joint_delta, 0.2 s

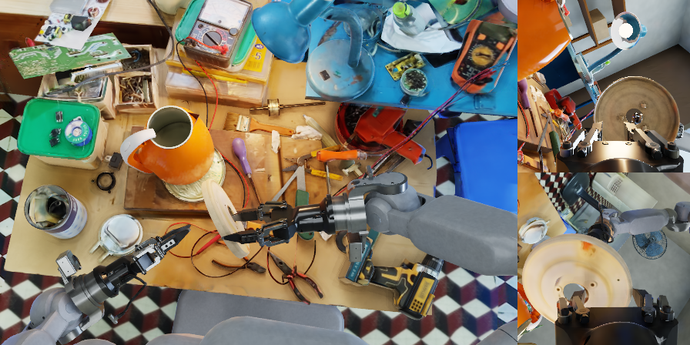R joints -143 -43 75 110 -68 0 47, 281 77 293, -25 96 -13, -65 -7 76, 66. L joints 114 -45 -35 -111 -88 10 53, 277 170 208, 65 -75 11, -38 -20 90, 28. Camera 108 -4 1302, 27 4 -96, 16 -99 0

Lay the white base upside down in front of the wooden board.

R478501509508523485516459 L499500501500500500500499
